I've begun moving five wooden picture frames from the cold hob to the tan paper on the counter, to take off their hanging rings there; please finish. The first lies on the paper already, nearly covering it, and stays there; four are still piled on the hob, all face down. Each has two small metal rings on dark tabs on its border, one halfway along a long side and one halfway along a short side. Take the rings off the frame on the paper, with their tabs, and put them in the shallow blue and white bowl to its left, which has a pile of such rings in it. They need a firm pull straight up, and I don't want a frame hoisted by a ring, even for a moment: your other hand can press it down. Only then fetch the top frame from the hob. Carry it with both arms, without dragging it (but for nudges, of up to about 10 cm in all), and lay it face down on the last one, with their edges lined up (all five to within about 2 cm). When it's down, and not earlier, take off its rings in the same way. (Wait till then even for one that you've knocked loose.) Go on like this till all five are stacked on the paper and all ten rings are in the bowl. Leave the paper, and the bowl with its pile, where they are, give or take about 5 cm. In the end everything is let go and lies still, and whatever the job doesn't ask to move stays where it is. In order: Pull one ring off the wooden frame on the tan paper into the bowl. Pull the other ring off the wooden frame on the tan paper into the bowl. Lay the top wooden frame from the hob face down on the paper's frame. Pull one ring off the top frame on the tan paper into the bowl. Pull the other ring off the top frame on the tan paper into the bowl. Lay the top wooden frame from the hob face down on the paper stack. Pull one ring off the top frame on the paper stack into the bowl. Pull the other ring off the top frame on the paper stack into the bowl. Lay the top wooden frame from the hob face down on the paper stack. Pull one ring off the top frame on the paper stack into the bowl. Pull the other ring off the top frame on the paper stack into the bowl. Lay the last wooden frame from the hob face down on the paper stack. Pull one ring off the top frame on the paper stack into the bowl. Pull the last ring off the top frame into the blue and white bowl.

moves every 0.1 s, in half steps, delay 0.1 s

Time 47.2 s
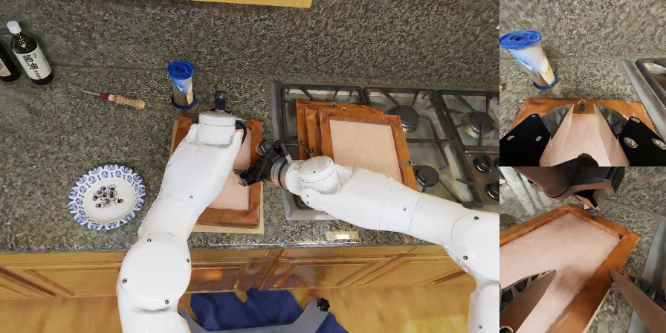C559 R523711375453567557577500564086e616628288 L502705411503567574600500496033e480642277

hold
hold
hold
R502508498 L500510498
R504516496 L500522498
R507524493 L500528498
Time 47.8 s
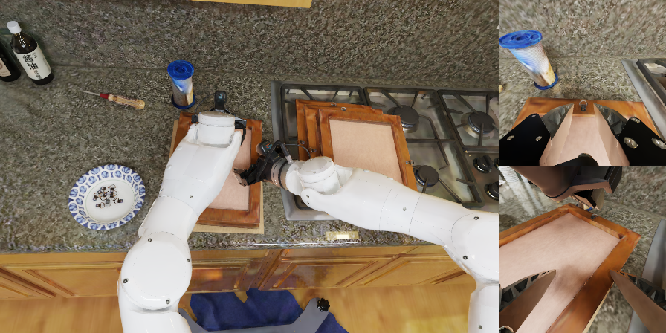C559 R523711375452566558577500564086e616629288 L503707411503567574600500496033e480643277

R509530491 L496526498
R509528489 L496522500
R509526489 L498520500
R509526489 L498512500502500500467
R509526489 L500506498500502500467
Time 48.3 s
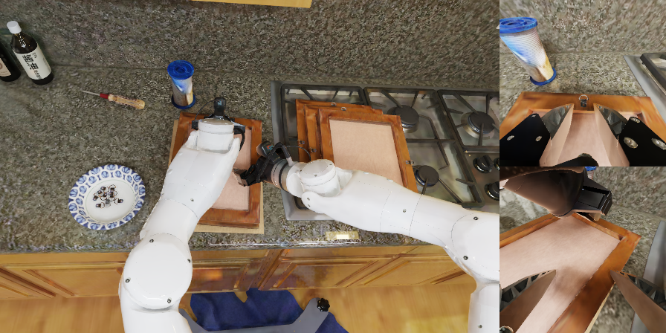C559 R523711375451565558577501564086e616629288 L503711411503566575600500496019e480645277

R509526489 L498506496498502502482
R509526489 L498506498498500502491
R509526489 L498506498498500502491
R509526489 L498506496500500500491
R509526489 L498506496
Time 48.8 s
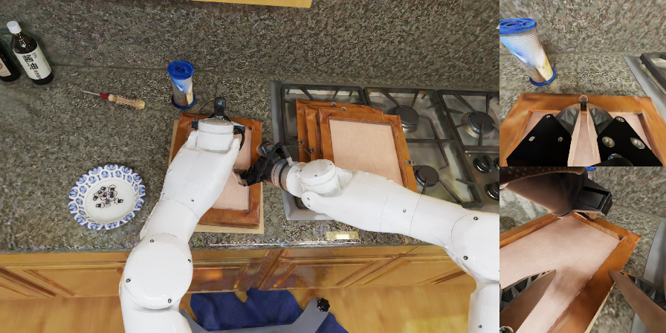C559 R523711375451565558577501564086e616629288 L503711411503566575600500496010e480645277

R509526489 L500506496
R509526489 L500506496
R509526489 L498506498
R509526489 L498506498
R509526489 L498506498
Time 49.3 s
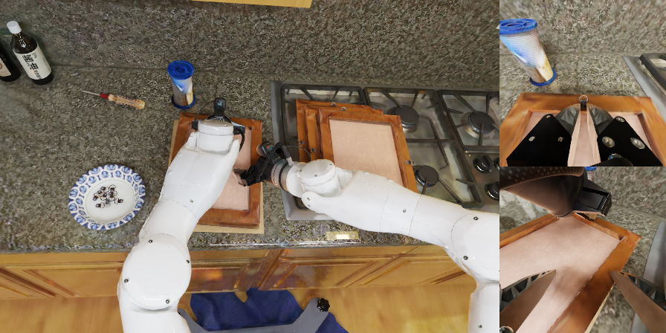C559 R523711375451565558577501564086e616629288 L503711411503566575600500496010e480645277

R509526489 L498506498
R509526489 L498506498
R509526489 L498506498
R509528489 L500498502
R509528489 L500488504
R509526489 L499480508
R509526489 L499470510
R509528489 L488450499500498500491
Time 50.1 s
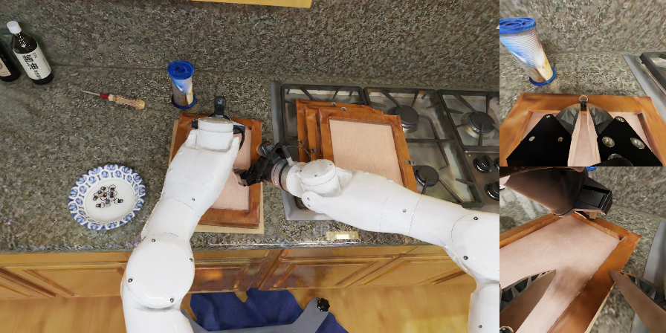C559 R523711375451565558577501564086e616629288 L502710410503568573600500496010e477643275

R509528489 L477430488
R511526491 L446444459502496498491
R511526491 L420480428500496500491
R509520493 L412496414498498500491
R507510495 L421492414498500500491
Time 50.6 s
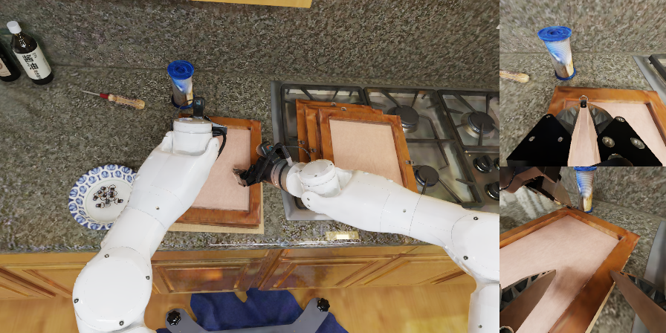C559 R522711375451565558577501564085e616629288 L482704395500570572600500500010e460640263

R506504497 L417494416498498500491e415512418
R502496498 L413494416e424518413
R500496500 L417492416500498498491
R498496500 L417490416500498498491
R498496500 L413490418500496500491
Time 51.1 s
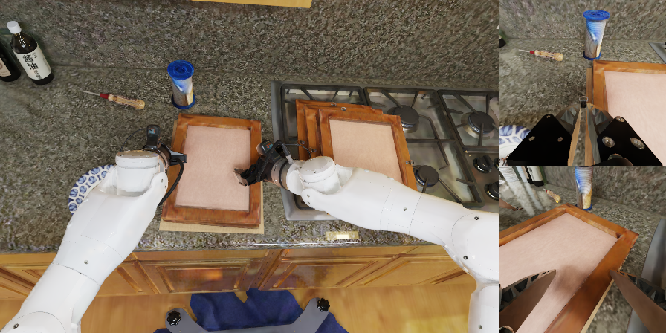C559 R523711375453567557577500563085e616629288 L460705374499572570600500502010e443642243

R496496498 L407494415498496500491
R496500498 L411504420498498500491
R498502498 L409512421500496500491
R498502496 L428538435500496500491
R498502498 L444556453500496500491
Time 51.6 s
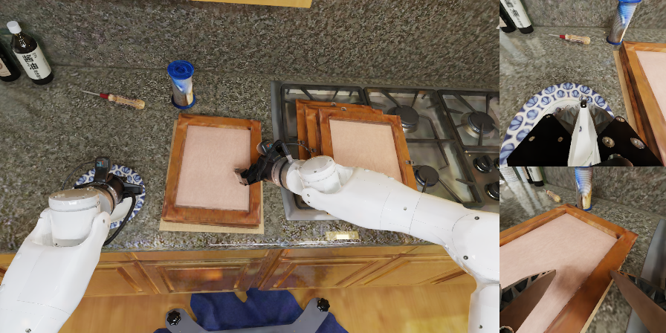C559 R523711375453567557577500564085e616628288 L435713351495574567600500506010e435645222

R498500498 L469548469
L477528484
L490506499
L494498501
L495490506
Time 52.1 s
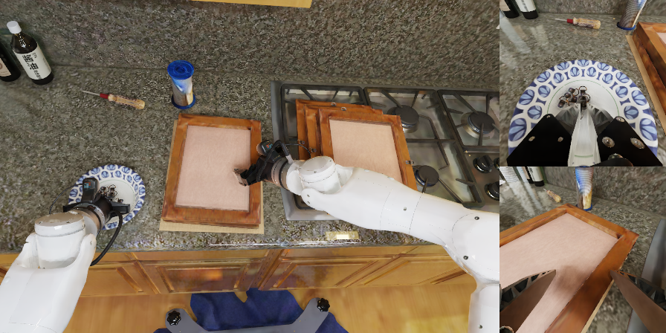C559 R523711375453567557577500564085e616628288 L431720347495574567600500507010e435646217

L495490506
L495490506
L495490506
L495490506
L495490506
L497492506
L500492504
L500494504
L500494504
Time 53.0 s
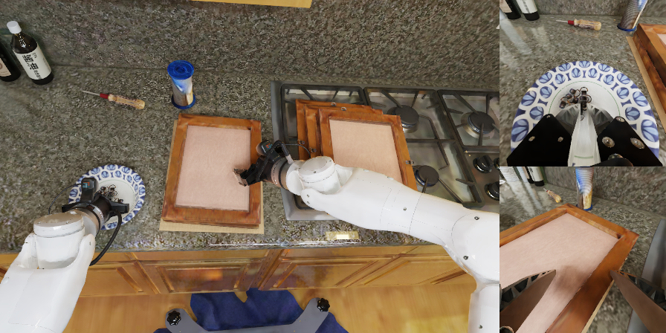C559 R523711375453567557577500564085e616628288 L431719347495574567600500507010e435646217

L500496502
L500496502
L500496502
L500496502
L500496502
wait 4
R500490500 L500500500498500500519
R500480500 L500500500498500500519
R504452502 L510486503500500498514
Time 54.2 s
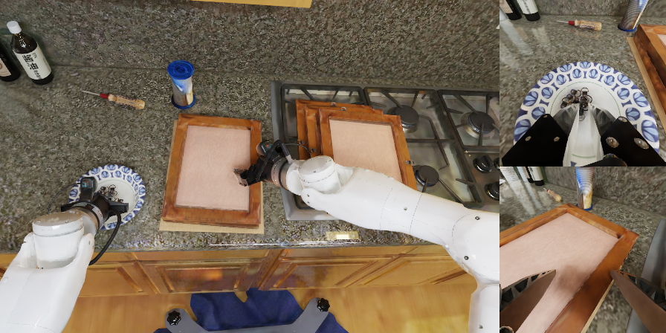C559 R523709374453568557577500564085e617627287 L431719347495574567600500507026e435646217

R510432503 L520474504500502496500
R540416504499504506500 L547444510500508496540
R566416500497508512500 L567424512501510494540
R586422502495512514500 L600426521503512492540
R593428498495512512500 L622444523501512490524
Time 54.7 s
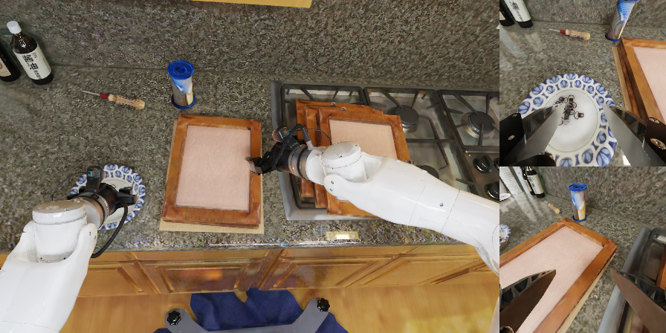C559 R535691374452567557580506560085e628620281 L444705349502574567600495502074e435644220

R601442497495512512500 L639460521499514492511
R605452498493510513500 L637464523501514492500
R613472496493512511500 L637468521501514492500
R617480499495512512500 L635468520501512492500
R617496495493510511500 L637468521501512492500
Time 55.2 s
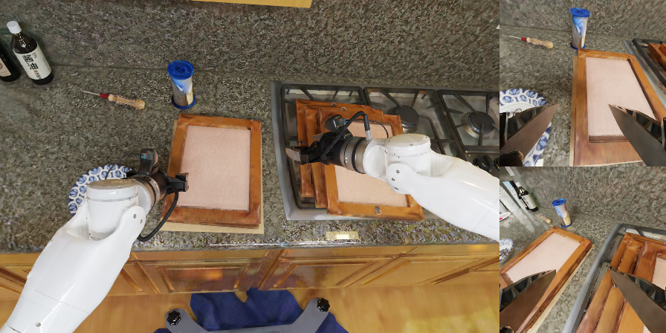C559 R561681372451565557584517552085e647618270 L479696355516573566599486492085e438641231

R619502499493512511500 L635470520501514492500e522496562
R617504497493512511500 L633470520501514492500e526498565
R617504497493512511500 L635468520501512490500
R619504497495514514500 L633468522501512490500
R619504499495514514500 L631470522499512490500
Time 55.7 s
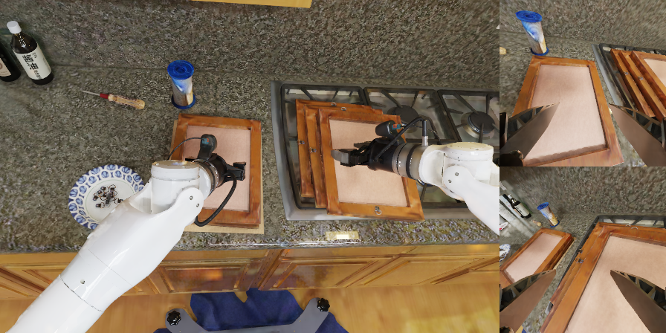C559 R590682371450564558586529543085e662625258 L514688360530571563595478480085e446638247

R619506497493512511500 L630474524501510492500
R619506499493512511500 L630476524501510492500
R619504499495512512500 L633486520499512490500e560512568
R619506497495514512500 L632494524499510490500e566522566
R605504498495512510500 L635504522499510490500
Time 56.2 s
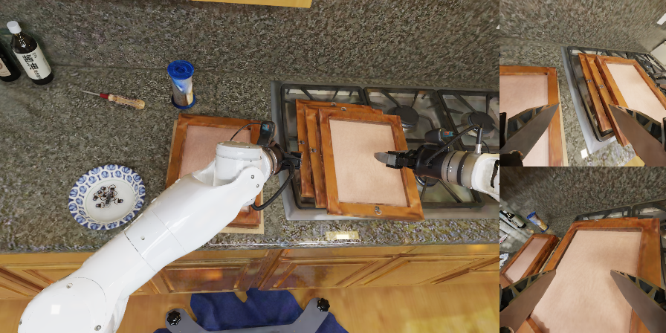C559 R621684369449563559586540532085e670631248 L553683366544568559590469469085e462637265

R589504498495510508500 L635506522501512490500
R560502500497506506500 L619514521499510492500
R540502502e500492496 L609518520499508492500
R518504500e498490500 L575512517501506494500e554526529
R508500501 L545512510e535524517
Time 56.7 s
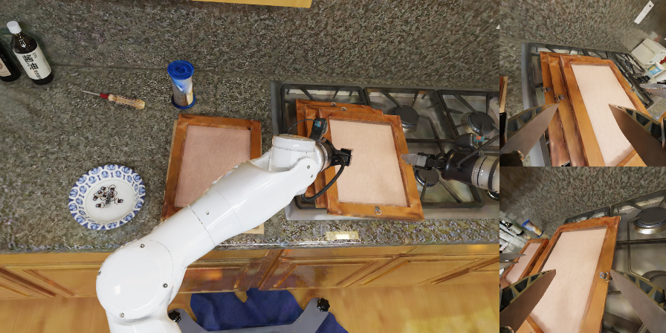C559 R632685369449562559586544528085e671633246 L579685370553564556585464461085e477640275

L520504506
L508502501
hold
hold
L500504498
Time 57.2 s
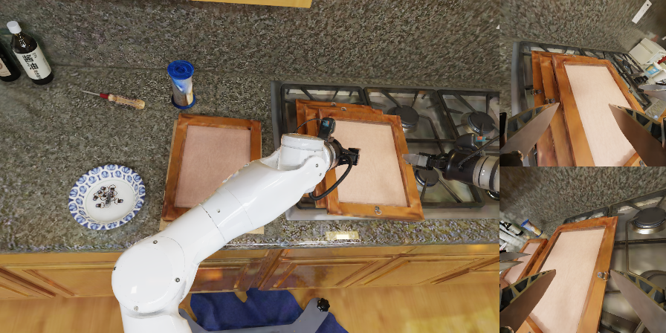C559 R632684369449562559586544528085e671632246 L582685371553564556585463462085e480643277

L500504498
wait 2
R500514500500502500500 L502514496
R500526498 L502526496498498500500
R501544494 L502542496
R502552496 L502550496
R494544495 L509542495
R488532495 L514530497
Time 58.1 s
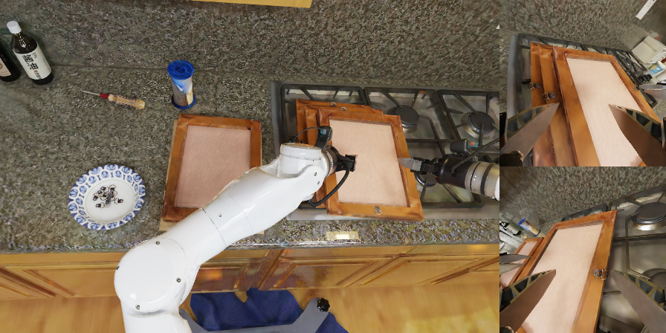C559 R632692369449562560586543527085e671634246 L582694371552565556585463463085e481646277

R480516498 L523516494
R476508498 L523510488
R474502498 L526506484
R468500495 L530506481
R470498493 L528504480
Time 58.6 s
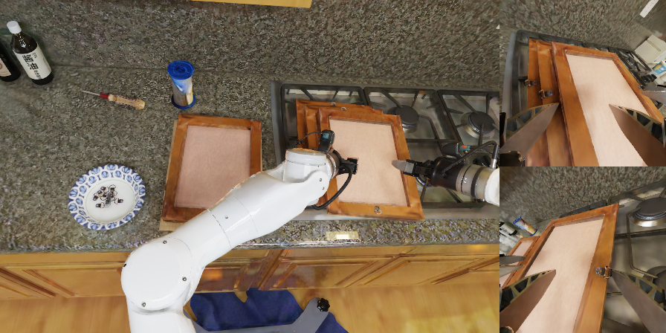C559 R630694370452563561587542525086e671634246 L584695371550565558587464465086e482647278

R473496491 L528502478
R472486493498496504500 L528492480498504498500
R472478497498496504500 L528484482498504498500
R474464498500494504500 L528468482498506496500e508498503
R476448500502496504500 L530454483498508496500e508494503
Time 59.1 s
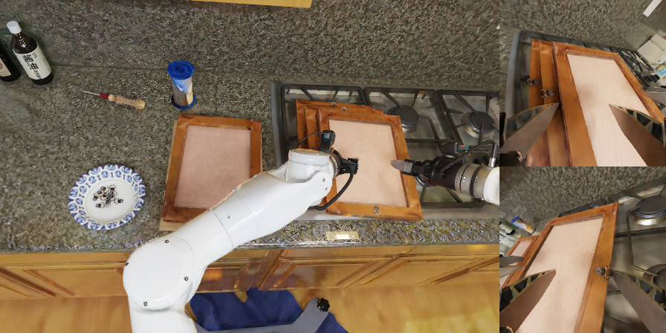C559 R629693369452565560587542524086e671633246 L583695371548566557587465466086e483646278

R476446502504496504500 L531450487501506494500
R476454502504496504500 L529456489501504494500
R476470500501496506500 L529470487501506494500
R476478500501496506500 L531478487503506494500
R476482498502494504500 L530484485500506496500
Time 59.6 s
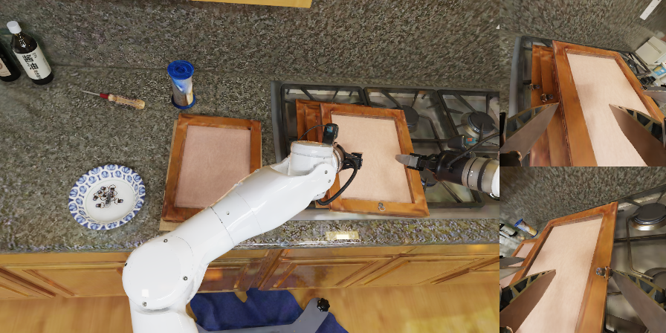C559 R629688370452564560587542524086e671632246 L584689371549566558587465466086e483645278

R476484498502494504500 L530486485500506496500
R476484498504496504500 L530486485500506496500
R476484498504496504500 L530484485501506494500
R476484498502496504500e496490502 L530484485501506494500
R476484498502496504500e496488504 L530484485501506494500
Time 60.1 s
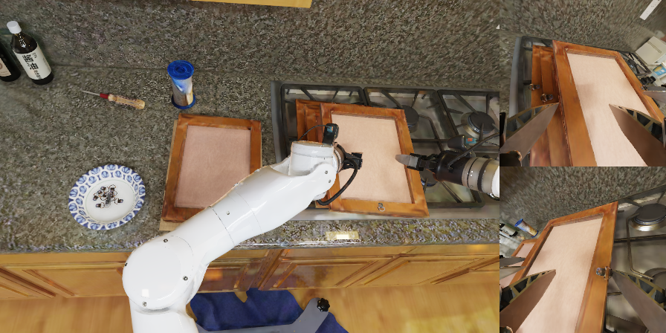C559 R629687370453564561587542524086e671632246 L584689371549566557587465466086e483645278

R476484498502494504500 L530486485500506496500
R474486498502494504500 L530486485500506496500
R476486498502496504500 L530486485501506494500
R476486498502496504500 L530486485501508494500
R476486498502496504500 L530486485500508496500
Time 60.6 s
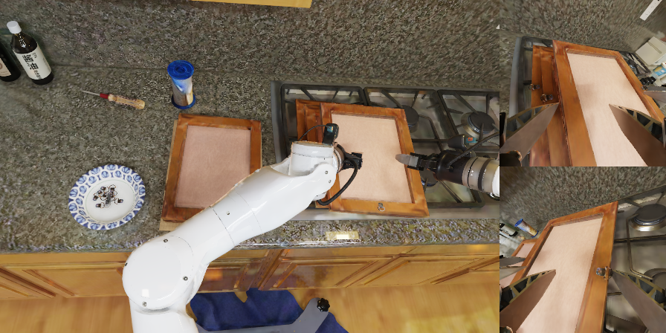C559 R629687370453564560588542524086e671631246 L584689371549566558587465466086e483645278

R476486498501494506500 L530486485500506496500
R476486498501494506500 L530484485501506494500
R476488498 L530484485501506494500
R476488498 L532486485501506494500
R476488498 L532486485501506494500
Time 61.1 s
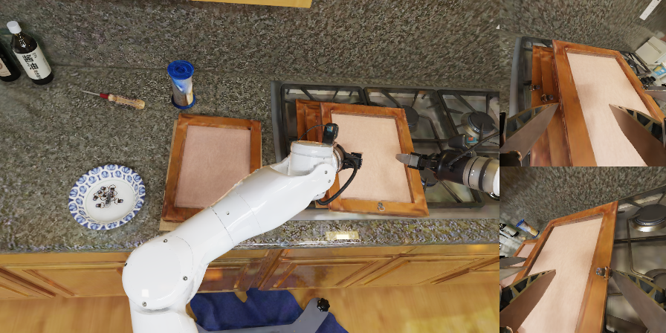C559 R629687370452564560587543525086e670631246 L583689371549566558587465466086e483645278

R476488496 L532486483500506496500
R466488497 L522484482500506496500
R458486496 L514482483500506496500
R432480496502496504500 L487478485501506494500
R414476496502496504500 L469474485501508494500
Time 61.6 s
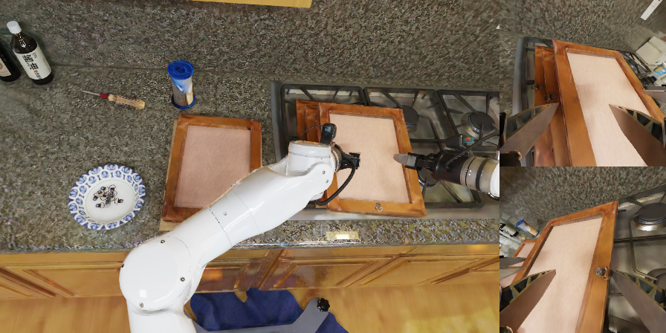C559 R626687370453564560587543523086e670630247 L580689371549566557587465466086e479645277

R388472494504494504500 L445474487500506496500
R378474493504494504500 L433474488500506496500
R368478490502492504500 L425478489503506494500
R368484490500494502500 L423480489503506494500e441514462
R369490488500494502500 L423486487500506496500e447514463
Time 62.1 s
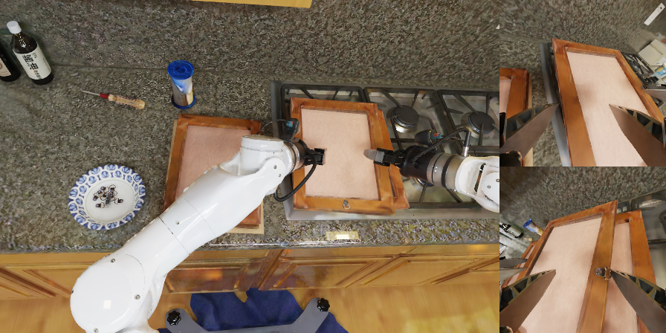C559 R601684370452563561587543523086e666625252 L555687371549566557587465466086e465646268

R368492490502494502500 L425484489501504494500
R369492488500494502500 L425484491501504494500
R369494486500492502500 L423486489500506496500
R369496488502492502500 L423490491501506494500
R369498488500494502500 L422492495501504494500
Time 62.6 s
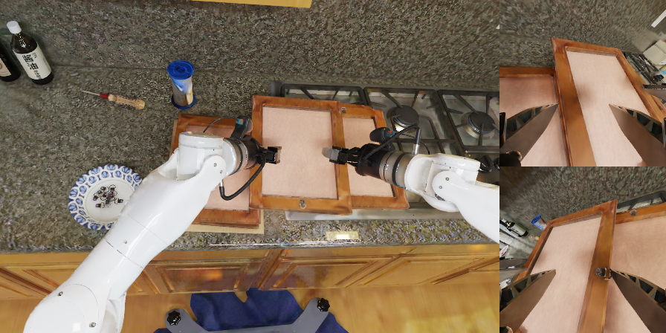C559 R571685370452563561587543524086e654619264 L525688370549566557587465465086e452647257

R369504486500494502500 L422498495501504494500
R369506486502494502500 L422498495501504494500
R371512486500494502500 L424506495501504494500e480486472
R373514486500494502500 L424510497501504494500e484484476
R373516486502494504500 L422516497501504494500
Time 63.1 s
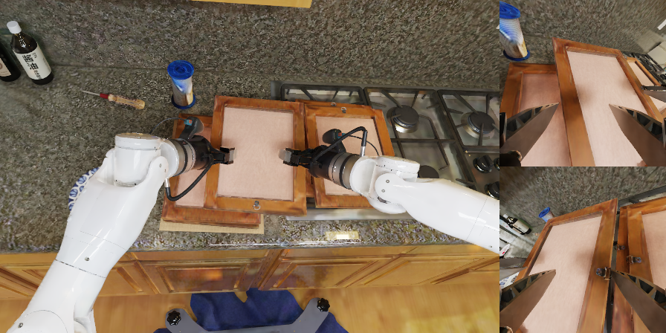C559 R543690369453563561587543523086e638617276 L498693370549566557587465465086e446647250

R373518486502494504500 L424516497501504494500
R389520488500494502500 L440516499501504494500
R403520489500494502500e445532533 L452516500501504494500
R432526492502494504500e470538525 L482524498501504494500
R455532490502494504500 L504534498501504494500
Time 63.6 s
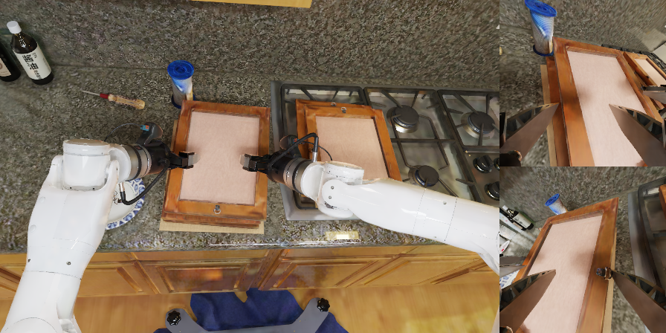C559 R525698368452564560587542525086e625621284 L480700370549566557587465466086e445647247

R473526491 L522528496500506496500
R477518492 L526518498500506496500e503496506
R481512490 L530510499501506494500e502492504
R481510486 L529508495500506496500
R489504493e508516503 L517508493500506496500
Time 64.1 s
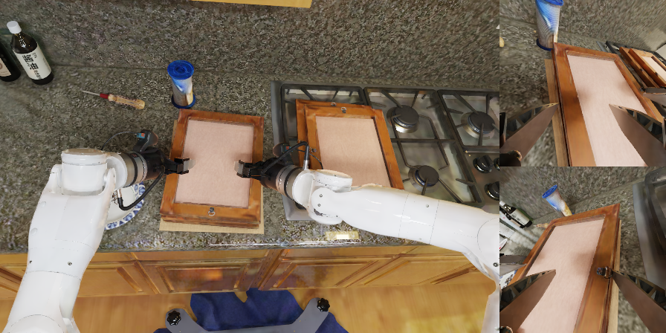C559 R525704368452563561587542525086e623625286 L479705371549565558587465465086e445648248

R498504498e512516501 L505506494498506496500
R510504497 L496502496496504496500
R522502498 L488500497
R520502500 L490500499
R510500501 L494500501
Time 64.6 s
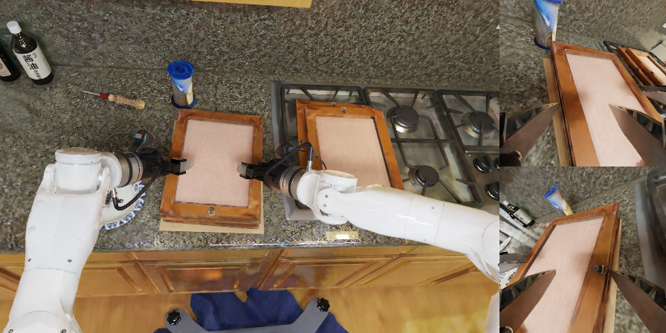C559 R527704368450562560586544527086e626627285 L477705370552564556585462464086e446647249

hold
hold
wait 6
R500486500 L498482500
R502474500 L496466500
R496458480508500497500 L534456503497494508460
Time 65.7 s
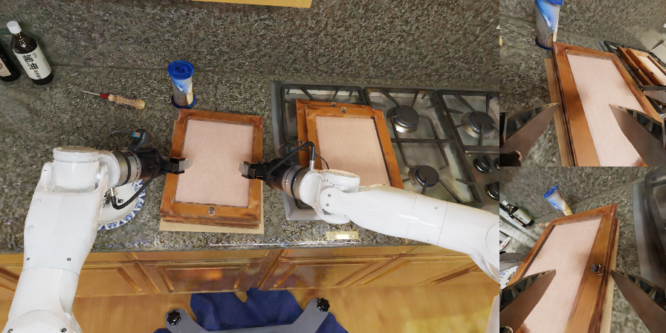C559 R527702368450563560586543527086e626625284 L477702370553565555585462463086e446646249

R490452459515498489500 L570460502495490516460
R477476426528492478500 L629472496492490521467
R470498407539490471500 L647494497489486527486
R464522384535486467500 L667506491487484533495e554464567
R466518388537486467500 L680508488485482537500e584448592
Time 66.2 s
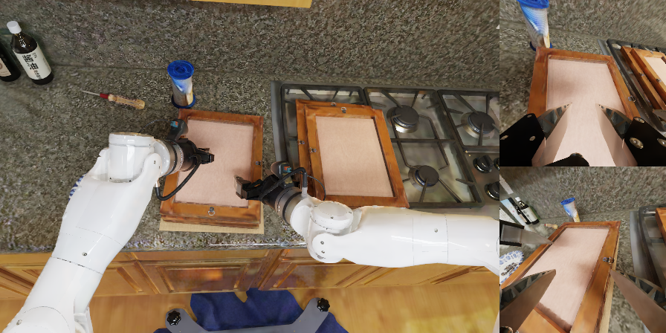C559 R522696348459551576591513540086e619617283 L504698372531577556595476480039e454641257

R472530413528488476500 L670512485482480541500e611444605
R478544434516490483500 L660516483480478540500e637450605
R493544467507498493500 L614510486487484529500e614466575
R495540486 L560502498495492516500
R500524496 L503502508499492506500
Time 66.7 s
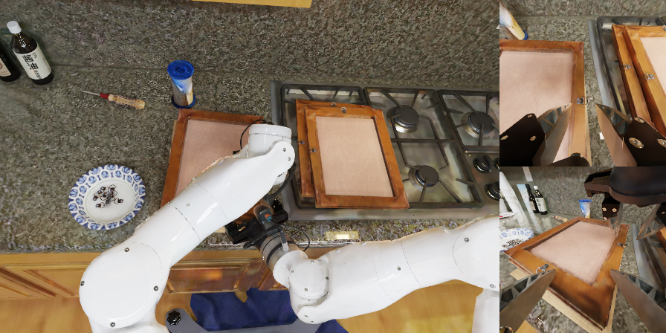C559 R519704338460546579589500545086e607614283 L532700370506587550600497493039e472634272

R500508500
L494500499
hold
hold
hold
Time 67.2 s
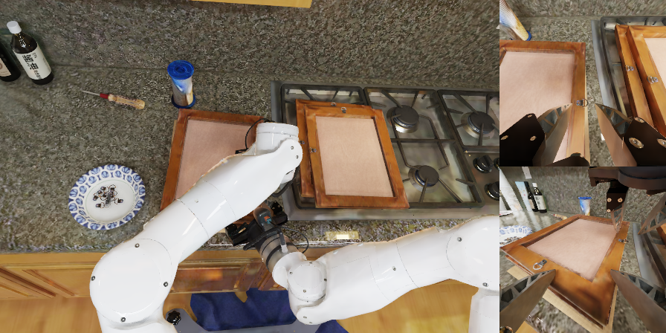C559 R519705338460546579589500545086e605616284 L532700370505586550600497494039e475634273

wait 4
R502508496 L498510502
R503518492 L494520503500502500500
R505524490 L494528501
R507530489 L498526500
R507530487496498496500 L502524498
R507528487494498495500 L502522498
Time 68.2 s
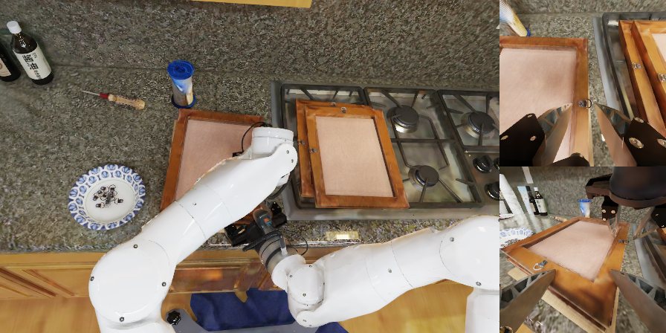C559 R519705338459543581589501545086e604617284 L531705371505586550600497494039e474635273

R509528487492500495500 L502514498498500500462
R509528487492500495500 L500508498498500500462
R509528487494500495500 L496508498498500502477
R509528487494500495500 L496508498498500502478
R509528487494500495500 L496508498498500502478
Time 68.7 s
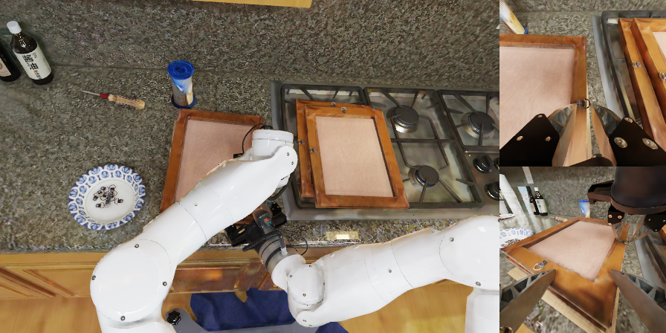C559 R519705338459543581589501545086e604617284 L532705371506586550600497493023e474636274

R509528487494500495500 L496508498500500502478
R509528487494500495500 L496500502
R509528487493500493500 L497490506
R509528487493498493500 L497478508
R509528487494498495500 L497468512
R509528487494500495500 L476452504504498500490
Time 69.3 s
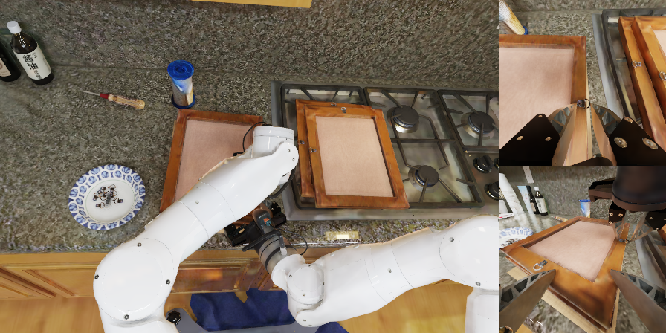C559 R518705338459543580589501545086e604617284 L531703371505587549600498493023e472635272

R511528487494500495500 L455442492506496499490
R511528487494500495500 L412464474506496499490
R511528487492500495500 L387486462508498501490
R509520491492500495500 L373498456508498501490
R507512495494500495500 L382498453508500501490
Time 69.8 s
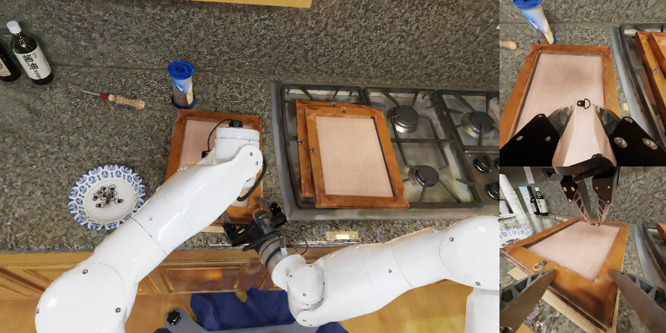C559 R518705338459544580589501545086e604616284 L506696365502584555600499498023e457634260

R506504497494500495500 L378498455508498501490
R504496498494500495500 L378498455506498501490
R504496500 L378498455506496499490
R502496502 L377496457508496499490
R502496502 L377506459508498501490
